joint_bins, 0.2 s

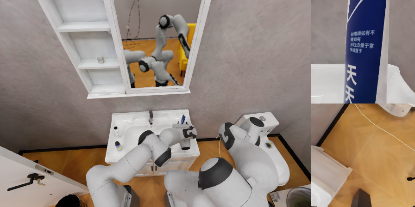R joints -10 -24 -50 -147 -23 129 58, 214 -579 262, 0 0 -100, -82 -57 0, 78. L joints -57 70 6 -73 119 126 -106, 564 -348 12, 98 -13 -15, -13 -99 0, 64. Camera -122 -40 1116, 65 -4 -76, -7 -100 0

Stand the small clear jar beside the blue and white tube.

128 128 128 128 128 128 128 254 128 128 128 128 128 128 128 208
